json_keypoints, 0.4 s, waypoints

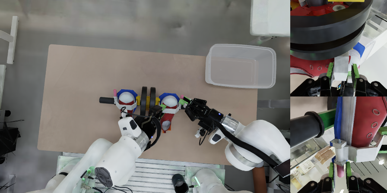R 476 -159 168, 48 81 -33, -56 57 60, 21. L 426 -66 182, 58 -52 -63, 74 1 67, 32. Camera 448 11 819, 5 0 -100, 8 -100 0
{"right": {"points": [418.1, -256.4, 207.5, 487.6, -170.6, 156.2, 464.6, -147.1, 180.6]}, "left": {"points": [355.7, -3.5, 256.8, 444.9, -65.6, 199.5, 406.2, -66.3, 164.1]}}

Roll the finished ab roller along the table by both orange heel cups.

{"right": {"points": [419.5, -256.0, 208.9, 491.1, -172.1, 156.0, 464.5, -145.0, 184.4]}, "left": {"points": [354.4, -5.0, 256.7, 446.1, -67.6, 201.7, 400.8, -68.5, 161.0]}}
